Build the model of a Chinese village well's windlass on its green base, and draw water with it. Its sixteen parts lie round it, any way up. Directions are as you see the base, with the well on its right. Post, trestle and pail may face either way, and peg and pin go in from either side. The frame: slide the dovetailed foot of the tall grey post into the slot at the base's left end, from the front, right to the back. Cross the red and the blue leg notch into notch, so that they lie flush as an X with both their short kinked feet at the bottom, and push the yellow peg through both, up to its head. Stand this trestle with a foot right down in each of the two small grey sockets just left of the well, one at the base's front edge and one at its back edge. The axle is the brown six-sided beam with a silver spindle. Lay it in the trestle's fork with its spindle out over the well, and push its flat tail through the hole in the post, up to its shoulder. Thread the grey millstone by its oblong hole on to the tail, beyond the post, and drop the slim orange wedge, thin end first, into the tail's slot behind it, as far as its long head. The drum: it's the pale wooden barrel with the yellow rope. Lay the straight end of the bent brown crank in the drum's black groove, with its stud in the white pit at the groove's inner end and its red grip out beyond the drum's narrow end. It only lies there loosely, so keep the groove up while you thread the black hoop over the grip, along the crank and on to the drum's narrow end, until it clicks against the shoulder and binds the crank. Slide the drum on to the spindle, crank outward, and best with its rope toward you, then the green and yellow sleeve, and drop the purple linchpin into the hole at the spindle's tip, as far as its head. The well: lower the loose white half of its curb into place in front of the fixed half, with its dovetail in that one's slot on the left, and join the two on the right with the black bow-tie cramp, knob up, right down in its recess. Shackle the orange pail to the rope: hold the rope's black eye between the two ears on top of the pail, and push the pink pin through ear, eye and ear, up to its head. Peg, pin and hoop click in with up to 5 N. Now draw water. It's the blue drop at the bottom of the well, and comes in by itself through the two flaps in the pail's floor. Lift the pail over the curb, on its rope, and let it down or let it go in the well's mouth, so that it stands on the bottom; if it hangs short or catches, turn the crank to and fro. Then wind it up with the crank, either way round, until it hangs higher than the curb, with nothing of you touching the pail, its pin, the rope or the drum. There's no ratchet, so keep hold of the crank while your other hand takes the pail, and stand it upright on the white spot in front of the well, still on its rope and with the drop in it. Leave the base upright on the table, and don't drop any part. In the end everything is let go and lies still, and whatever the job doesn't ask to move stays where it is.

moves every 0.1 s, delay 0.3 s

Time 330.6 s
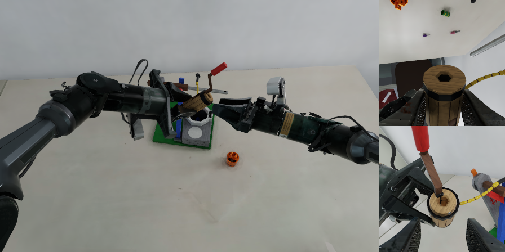C556 R515612343410508543540553575046 L500616346578554531475482595036

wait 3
R493499503499500500500
R487499506
R489500506
R490501506
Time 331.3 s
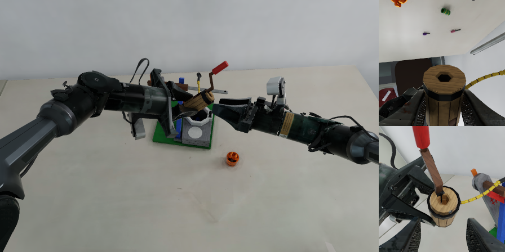C556 R514612343410508543540553575046 L500616346579553531475482595036

R490501506
R490501506
R493500504
R494500503
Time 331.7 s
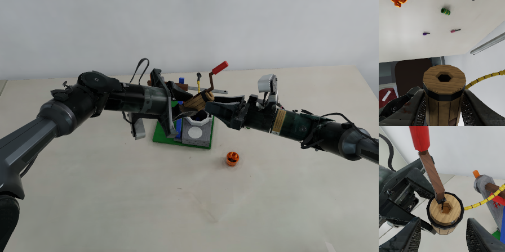C556 R510612345410508542540553575046 L500616346579553531475482595036

R494500503
R493500504
R493501504
R494501504
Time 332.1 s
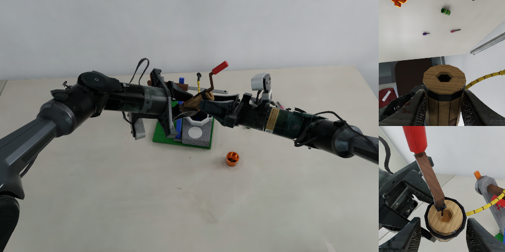C556 R507612346410508542540554574046 L500616346579553531475482595036

R497500502
hold
hold
hold
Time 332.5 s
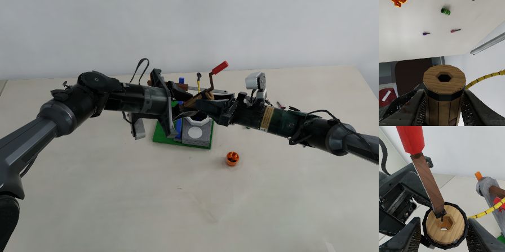C556 R505612347410508543540554574046 L500616346579553531475482595036

R500500500499500500477
R500500500499500500477
R500500500499500500489
R500500500499500500488
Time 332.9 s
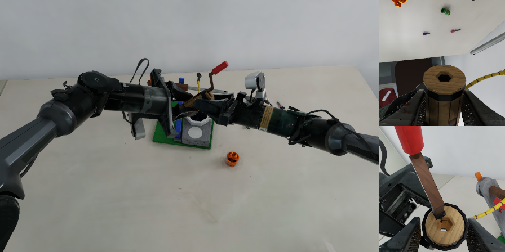C556 R505612347410508543540554574041 L500616346579553531475482595036

R500500500499500500488
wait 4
L500500500500500500514
L500500500500500500513
L500500500500500500509
R499498499
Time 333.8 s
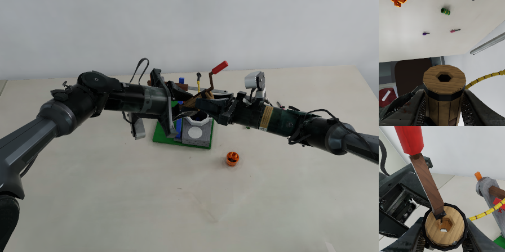C556 R505612348410509543540554574036 L500616346579553531474482595039

R499498498
R499498498
R499498498
R499498499
R499498499
R499498499
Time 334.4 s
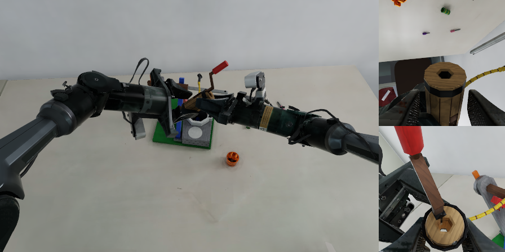C556 R505613348410510543541555573036 L500616346579553531474483595048

hold
hold
hold
hold
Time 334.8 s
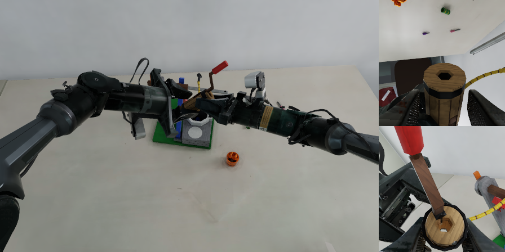C556 R505613348410509543541555573036 L500616346579553531474483595048

R505498507499504501490 L493495498
R510496513498508501490 L485491495
R518493522496515503490 L475485492500499500500
R526491529494521504490 L467481488
R532490531493524505490 L461484485498494500500
R536492529492525505490 L457489484498489500500
R527497519493517503490 L469495487498491501500
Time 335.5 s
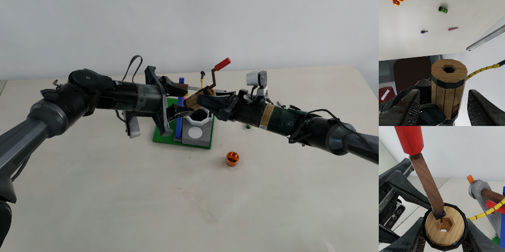C556 R508611352415509552547557567036 L495611345579552533473481594048

R529500517492517504490 L473501490498489501500
R533501517490519505490 L473506491499486500500
R539502517488523507490 L473508492499485500500
R543504516487524508490 L475507494499486500500
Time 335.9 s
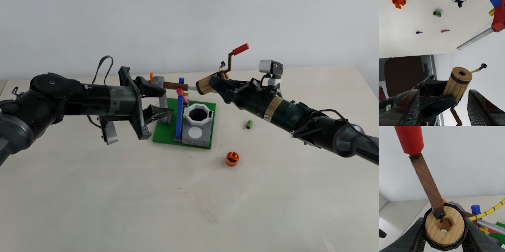C556 R515608359426509567556563554036 L486608340576552539465482592048

R543507512486523508490 L484503497499491500500
R542509509485522508490 L491500499499495499500
R540512505484520509490 L495500500
R539514501483520510490 L496501499
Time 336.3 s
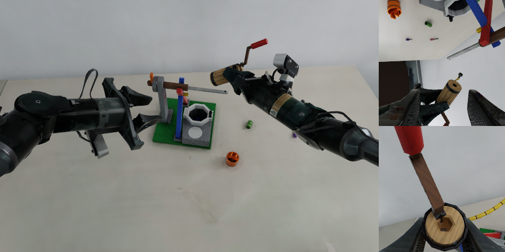C556 R525608365442512580561572533036 L479610337570554548454482587048

R537516497482519511490 L496501499
R535518494482518511490 L496500499
R531519490482516512490 L497500500
R528520488481515512490
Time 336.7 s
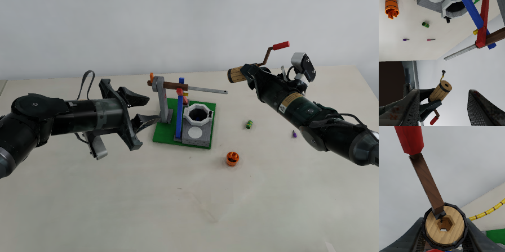C556 R538610367461523589558581504036 L478610337569554549452483586048

R524522487481515513490
R522523487480514514490
R519524488480513514490
R516525489479511513490
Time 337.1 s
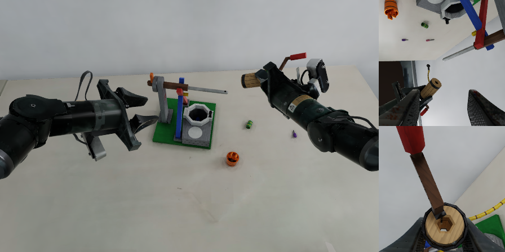C556 R545615365471535589548586482036 L477610337568553550451483586048

R512522493479511514490
R509519495479510515490
R507520499479509515490
R504523500478508515490
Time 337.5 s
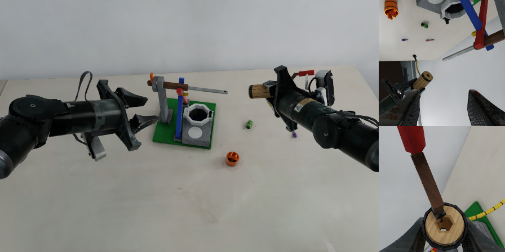C556 R551622362478551583533584458036 L477610337568553550451483585048

R502523502477506515490
R500522503477505515490
R498519504478504516490
R497518505478504516490
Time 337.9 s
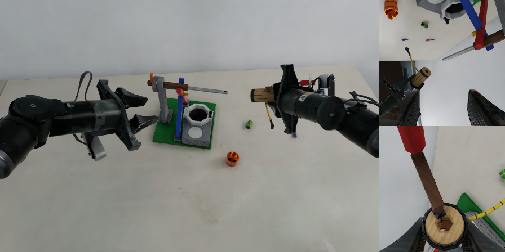C556 R552627362476566571514575435036 L477610337568553550451483585048

R495515504479502517490
R493512504479501519490
R491508503480500520490
R490505502480499521490
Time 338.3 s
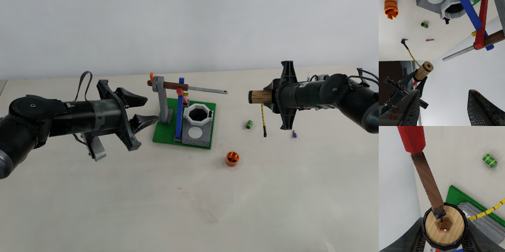C556 R552632365468576556500559419036 L477610337568553550451483585048

R488502502482497522490
R486500502483496523490
R483502501485495521490
R482503501488495518490
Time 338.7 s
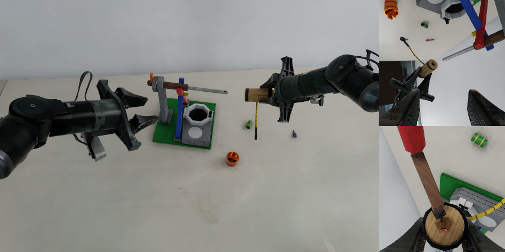C556 R549633368454578543490543410036 L477610337568553550451483585048

R484503499490496514490
R486503498493497510490
R488503496495498506490
R489503496496499504490
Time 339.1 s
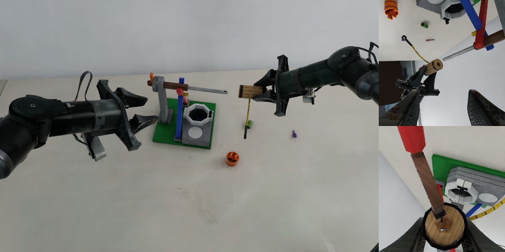C556 R545634370439573531486528405036 L477610337568553550451483585048

R489503497497499504490
R488503497497499504490
R488503498497499503490
R492502497497499502490
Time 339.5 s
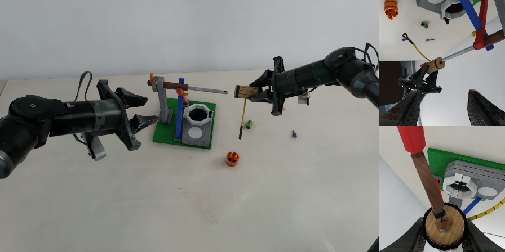C556 R542635371435571528486525404036 L477610337568553550451483585048

R495501497498500502490
R497501497497500502490
R497501497497500502490
R497501496497500503490
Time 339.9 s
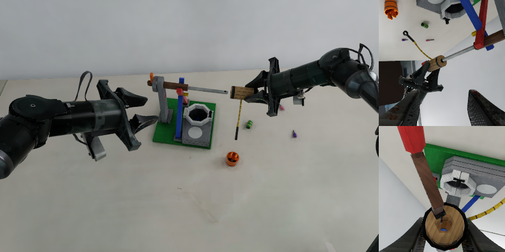C556 R540636370434570526487524404036 L477610337568553550451483585048

R497501496497500503490
R497501497497500502490
R498502497
R499502497
R499500498
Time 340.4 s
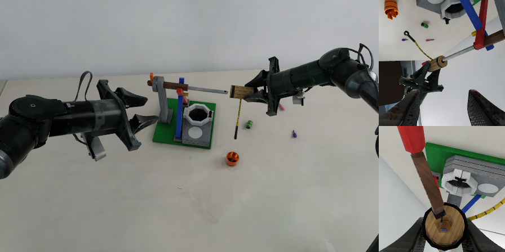C556 R540635371434570527486524404036 L477610337568553550451483585048

hold
hold
hold
hold
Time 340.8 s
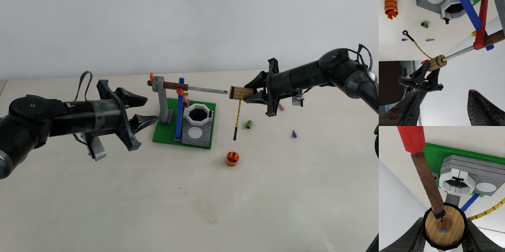C556 R539636370433570525486522403036 L477610337568553550451483585048

hold
R499499499
R497499498501501500490
R497500498
R497499499
R499498500
R500497500
R500497500
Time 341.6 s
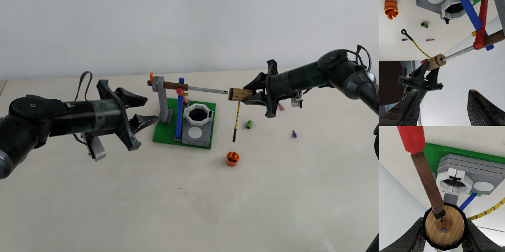C556 R538636369433570524487521403036 L477610337568553550451483585048

R500497500
R500498500
hold
hold
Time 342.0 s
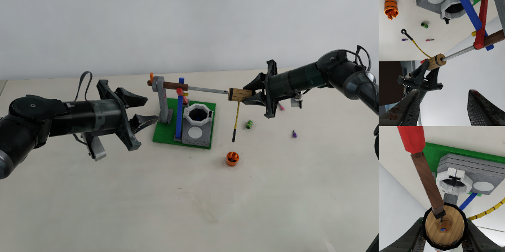C556 R538636369433570525486521403036 L477610337568553550451483585048

hold
hold
R499499501
R497499502
